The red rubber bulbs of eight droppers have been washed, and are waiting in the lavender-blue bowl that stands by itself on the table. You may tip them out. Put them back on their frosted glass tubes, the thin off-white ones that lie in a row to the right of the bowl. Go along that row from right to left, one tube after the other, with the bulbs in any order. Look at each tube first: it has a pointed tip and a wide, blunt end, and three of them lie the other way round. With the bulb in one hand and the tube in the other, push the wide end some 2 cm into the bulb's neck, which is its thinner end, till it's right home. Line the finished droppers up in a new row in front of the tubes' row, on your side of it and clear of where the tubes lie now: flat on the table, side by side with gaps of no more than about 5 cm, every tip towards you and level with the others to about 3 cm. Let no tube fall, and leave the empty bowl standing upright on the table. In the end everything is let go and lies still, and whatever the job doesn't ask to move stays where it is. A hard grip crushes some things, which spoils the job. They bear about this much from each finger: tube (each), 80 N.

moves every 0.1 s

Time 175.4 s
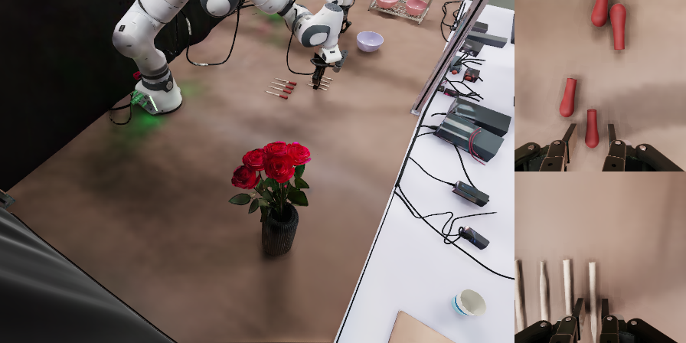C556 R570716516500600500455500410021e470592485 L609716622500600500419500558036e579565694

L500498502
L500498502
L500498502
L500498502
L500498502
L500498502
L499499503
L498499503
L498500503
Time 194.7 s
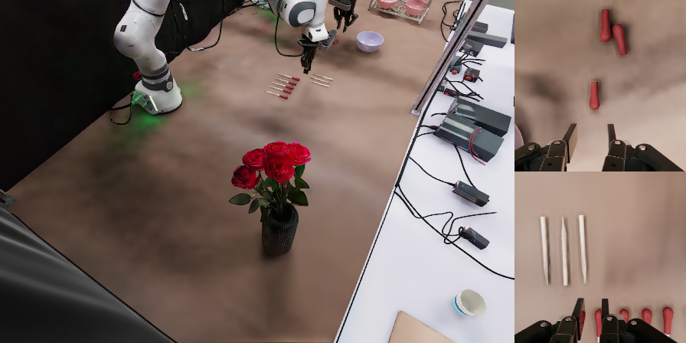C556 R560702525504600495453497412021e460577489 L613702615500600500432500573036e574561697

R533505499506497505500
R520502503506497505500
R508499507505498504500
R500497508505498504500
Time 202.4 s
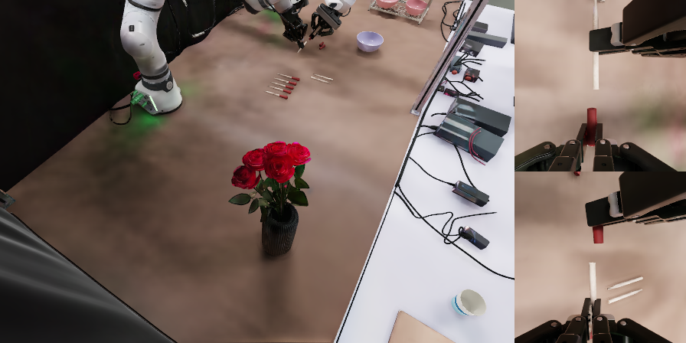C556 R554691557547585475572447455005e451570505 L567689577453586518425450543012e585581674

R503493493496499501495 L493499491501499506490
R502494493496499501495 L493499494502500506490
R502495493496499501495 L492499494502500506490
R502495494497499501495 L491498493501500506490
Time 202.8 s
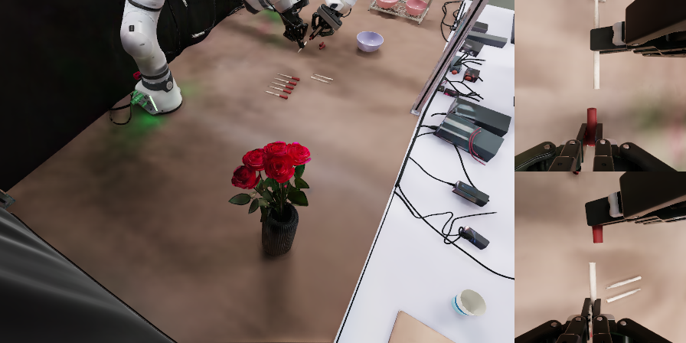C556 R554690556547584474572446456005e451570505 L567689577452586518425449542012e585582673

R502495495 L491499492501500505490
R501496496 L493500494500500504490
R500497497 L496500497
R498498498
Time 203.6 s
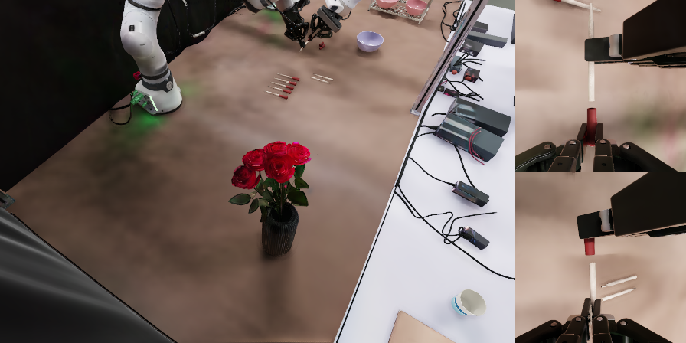C556 R555689555547584473572446457005e451570506 L565690574448583518428445542012e586584671

R497501499 L501499503
R498501499 L501499503
R498501499 L501499503
R498501499 L501499503
R498501499 L501499503
R498501499 L501499502
L500499502
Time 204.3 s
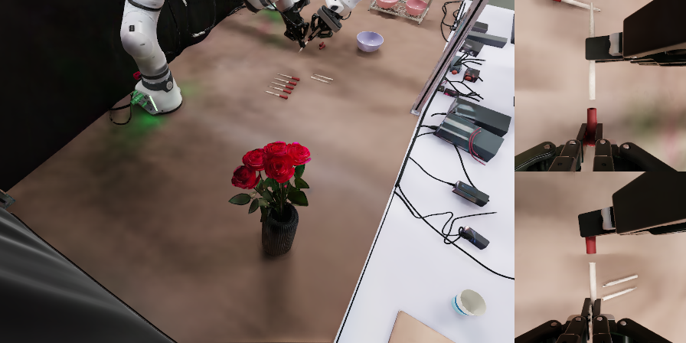C556 R555689555547584473572446457005e451570506 L565689574448583518428445542012e586584671

L500499502
L499499502
L499500503
L499500502
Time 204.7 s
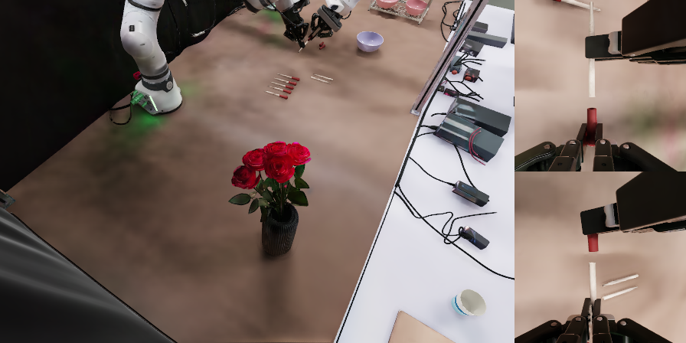C556 R555690555547584473572446457005e451570506 L565689575448583518428446542012e586584671

L499501502
hold
hold
L499500498
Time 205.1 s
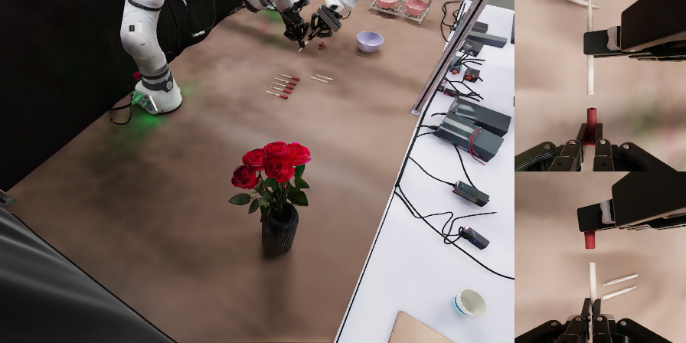C556 R555689555547584473572446457005e450570506 L565689575448583519428445542012e585583672

L499500496
L498500493500501500490
L496500491
L495500489
L495500488501502499490
L496500488
L498500489
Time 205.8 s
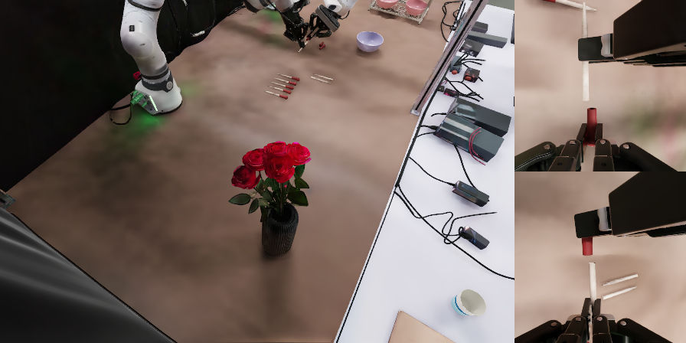C556 R555689555547584473572446457005e450570506 L563689574449584519428446543012e585583671

L500501491
L502502492
L503503493
L502504494
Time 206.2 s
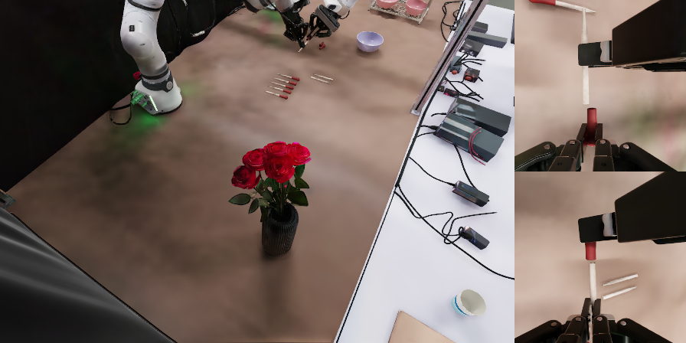C556 R555689555547584473572446457005e450570506 L563688573449584520428446544012e584584669

L501505495
L501505497
L501504499
L501502500
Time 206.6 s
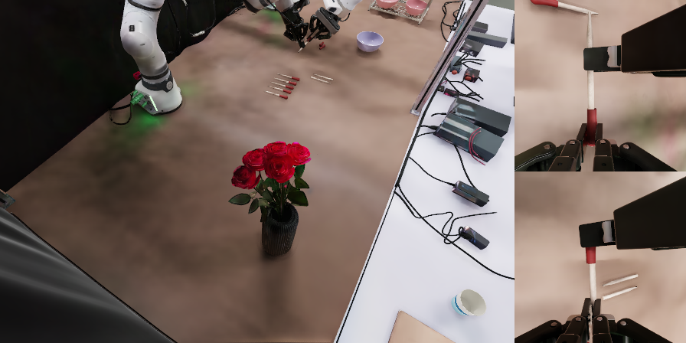C556 R555689555547584473572446457005e450570506 L563690572448583521428445543012e585586668

L501499501
L500498501
L500497501
L499497501
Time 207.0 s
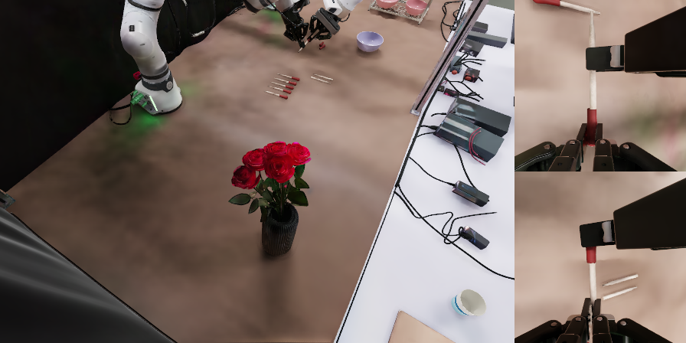C556 R555689555547584473572446457005e450570506 L564690572449583521428445543012e585586668

L499498501
L500498502
L500498502
L500498502
L500498502
L500498502
L500498502
L500499502
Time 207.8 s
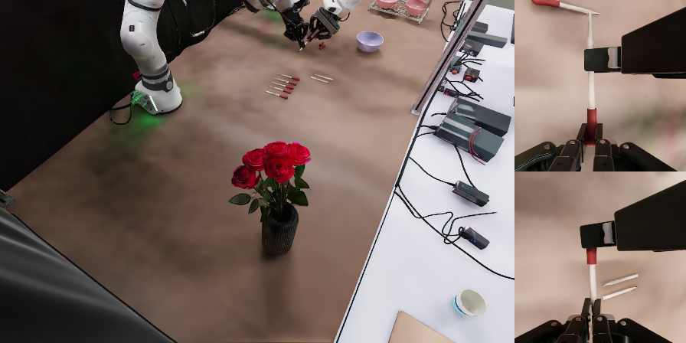C556 R555689555547584473572446457005e450570505 L564689572449584521428446543012e585586668

L500500502
L500500502
L500500502
L500500502
L500501502
L499501502
hold
L499500500
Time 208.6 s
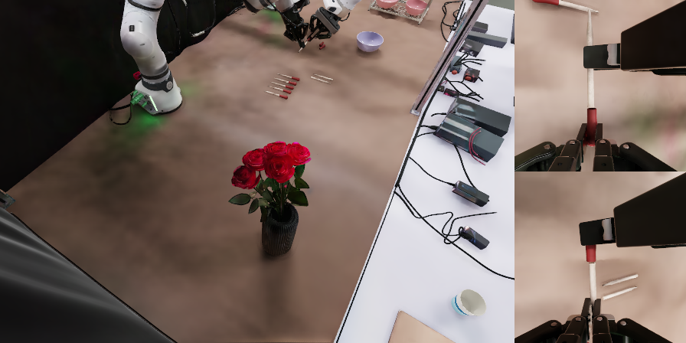C556 R555689555547584473572446457005e450570505 L564689572449584521428445543012e585586669

L498500498
L498500496
L498500495
L497501494
L496501491
L495501489
L494502486
L492502483
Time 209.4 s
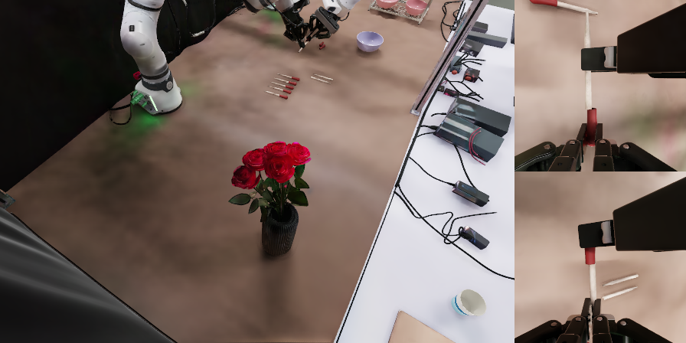C556 R555689555547584473572446457005e450570505 L563689572449584521428445543012e584585668

L490502479
L489502475
R501499501 L488502473
R501498502 L486502471
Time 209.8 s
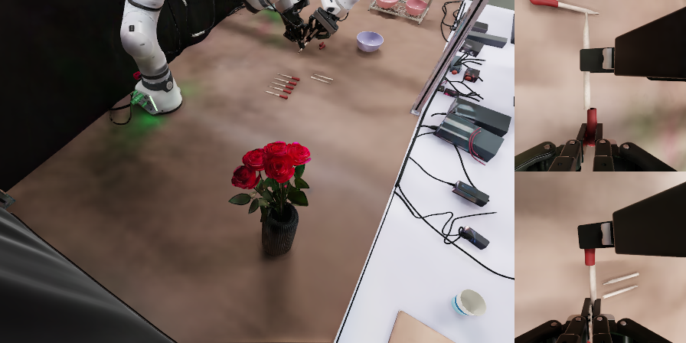C556 R554690554546584472572446457005e450570505 L562689571451584522427447543012e584586667

R502498504 L486502470498499503490
R502497505 L485502470498499503490
R502497506 L486502472498499504490
R503497507 L486501474498499503490
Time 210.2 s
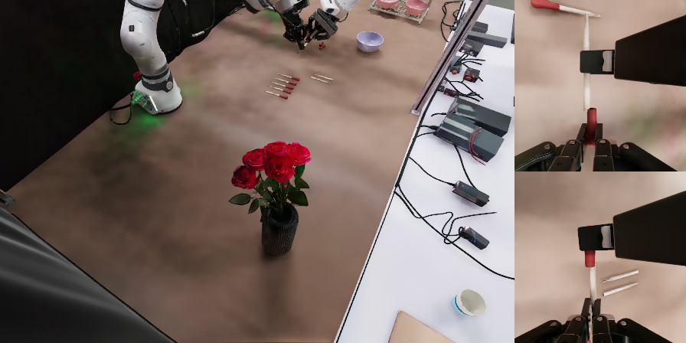C556 R554690553546584472572446457005e450570505 L562689570451585522427447542012e583586666

R503497508 L487501474498499503490
R503497509 L487501475498499503490
R503497509 L487501475498499503490
R503497509 L487501475498499503490
R503497509 L487501475498499503490
R503497509 L487501475497499503490
R503497509 L488501478497499503490
R503497509 L490501481497499503490
R503497509 L494501487497499503490
R503497509 L497501493497499503490
R503497509 L501501499497499503490
R503497509 L504500505497499503490
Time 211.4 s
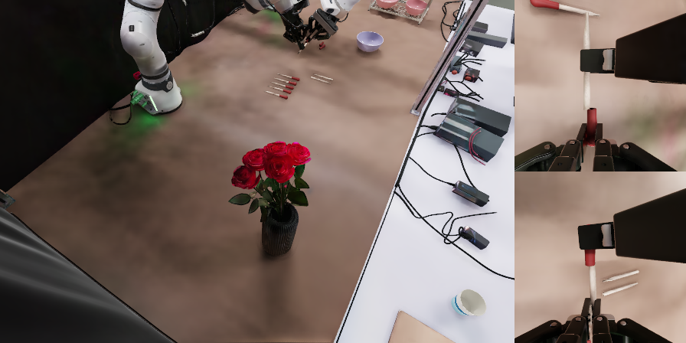C556 R554690553546584472573446457005e450570505 L562689571451584522427446542012e584587666

R503497508 L505501506497500503490
R503497505 L506501506497500502490
R503499501 L502500503497501502490
R502501497 L500500500497501502490
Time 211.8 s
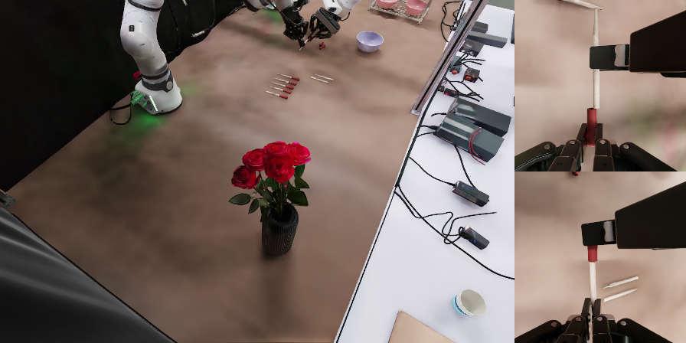C556 R555689556547584474573446457005e450570505 L564689573450584522427446541012e585586669

R501503496 L498500497497501502490
R500503495 L497500496497501502490
R500503495 L497500496497501502490
R500503496 L497500496497501502490
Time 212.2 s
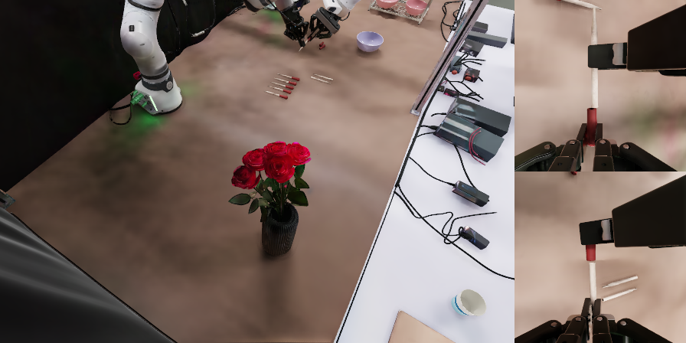C556 R555689556547584474572446457005e450570505 L564689573450584521427446542012e585585669

R500503497 L498500497498501502490
R499503499 L498499498
R499502500
hold
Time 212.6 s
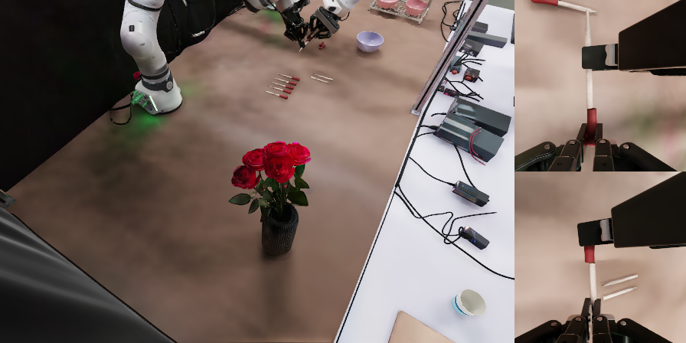C556 R555689555547584473572446457005e450570505 L563689573449584520428446543012e585585669

hold
hold
hold
hold
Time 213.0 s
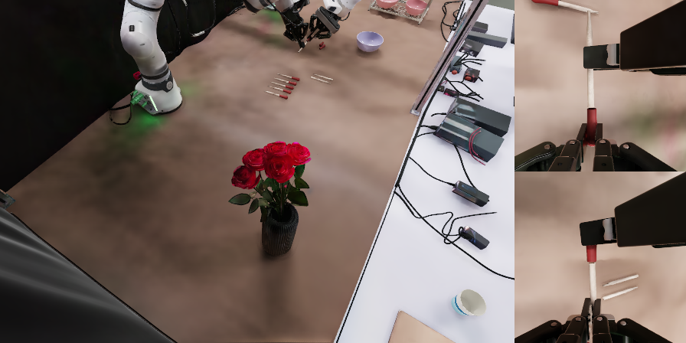C556 R555689555547584473572446457005e450570506 L564689573449584520428445543012e585585669

L500500499
L499500498
L499500498
L499500498
L499500498
L500500498
L500500498
L501500498
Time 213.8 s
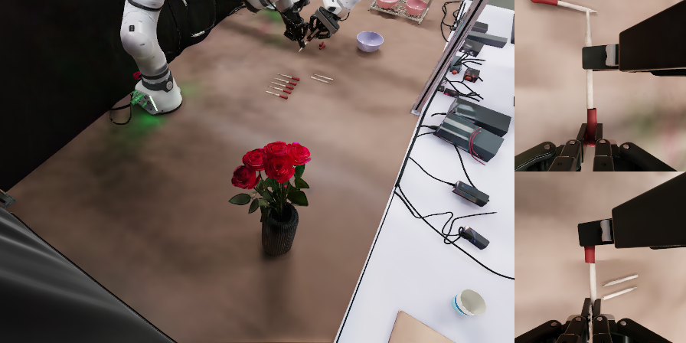C556 R555689555547584473572446457005e450570506 L563689573449584521428446543012e585585669

L501500498
hold
hold
hold
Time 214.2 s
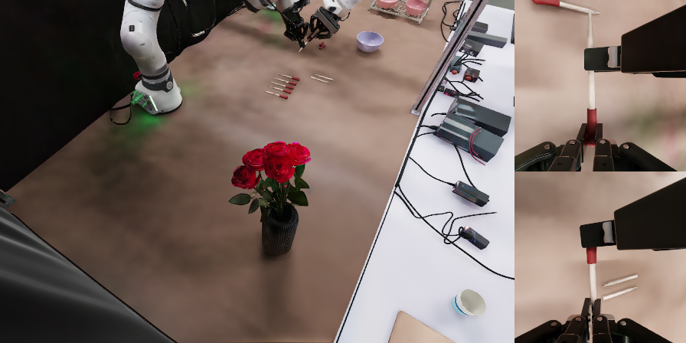C556 R555689555547584473572446457005e450570506 L564689572449584520428446543012e584585668

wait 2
L499500500
L498500499
L498500498
L497500496
L497500495
L496501493
L495501492
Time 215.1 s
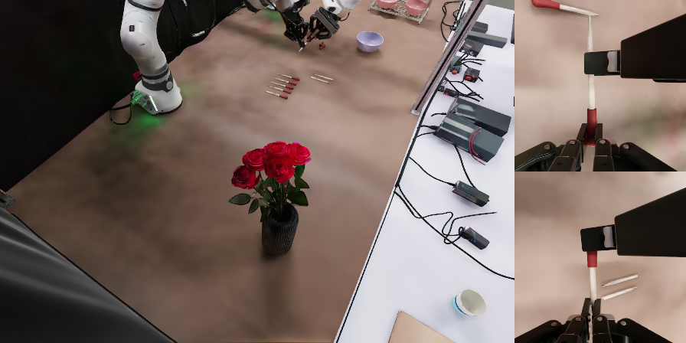C556 R555689555547584473572446457005e450570506 L563689571450584520428447544012e584585668

L493501490
L492501488
L490501485
L489502483
